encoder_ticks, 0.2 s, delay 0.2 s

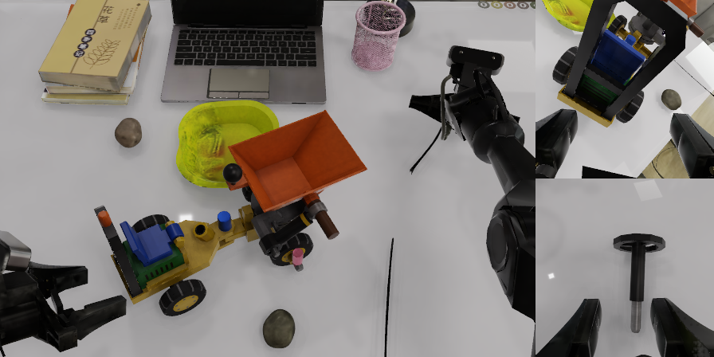R joints -4 135 -109 -27 25 39, 602 -361 39, 62 -24 -75, -32 -95 4, 39. L joints 11 84 -28 -83 59 99, 261 165 117, 47 -74 -49, -60 -67 43, 75. Camera 6 -37 726, 56 -1 -83, -1 -100 0
2006,3586,811,1745,2333,2488,39,2171,3008,1735,1104,2722,3179,75

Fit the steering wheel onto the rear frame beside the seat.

1992,3579,834,1723,2292,2533,39,2171,3008,1735,1104,2722,3179,75
